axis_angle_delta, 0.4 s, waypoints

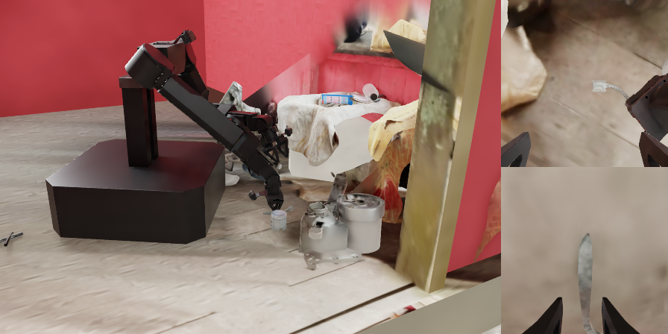R 438 46 21, 10 15 -98, -24 96 12, 30. L 454 156 221, 48 -22 -85, -42 -91 0, 83. Camera 531 -1765 877, -10 93 -34, 99 11 0

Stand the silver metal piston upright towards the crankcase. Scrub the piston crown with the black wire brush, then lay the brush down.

right position: -0.2 -0.2 1.3; rotation: -0.54 -0.52 0.66 0.9; gripper: 3.0
left position: -0.1 0.4 -0.3; rotation: 0.39 0.78 0.49 0.4; gripper: 8.5
